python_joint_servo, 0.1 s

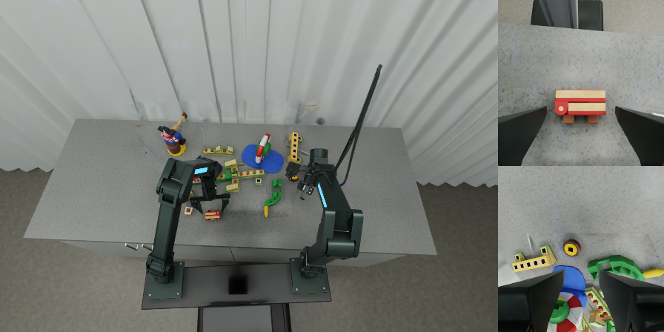R joints -7 86 54 -36 -3 -67, 328 -289 190, 33 1 -95, -82 50 -28, 41. L joints -22 136 82 -61 10 -21, 259 115 40, -50 -1 -87, -2 100 0, 85. Camera -93 -45 1137, 46 -1 -89, -3 -100 -1
right.servo_j([-0.127, 1.494, 0.943, -0.626, -0.045, -1.162])
right.gripper.move(0.041)
left.servo_j([-0.386, 2.377, 1.434, -1.058, 0.180, -0.360])
left.gripper.move(0.085)

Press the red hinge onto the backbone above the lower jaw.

right.gripper.move(0.040)
left.servo_j([-0.392, 2.386, 1.406, -1.012, 0.185, -0.370])
left.gripper.move(0.086)
